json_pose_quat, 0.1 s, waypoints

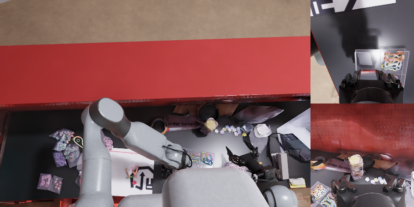R 295 -333 206, 78 21 -59, 26 -97 0, 89. L 224 -113 27, -6 -24 -97, 98 -22 0, 42. Camera 71 50 1271, 38 -2 -92, -4 -100 0
{"right": {"position": [0.295, -0.333, 0.206], "rotation": [0.059, -0.883, -0.117, -0.452], "gripper": 0.089}, "left": {"position": [0.224, -0.113, 0.027], "rotation": [0.077, 0.775, 0.619, -0.097], "gripper": 0.042}}

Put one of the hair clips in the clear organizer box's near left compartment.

{"left": {"position": [0.224, -0.113, 0.026], "rotation": [0.077, 0.776, 0.619, -0.097], "gripper": 0.035}}
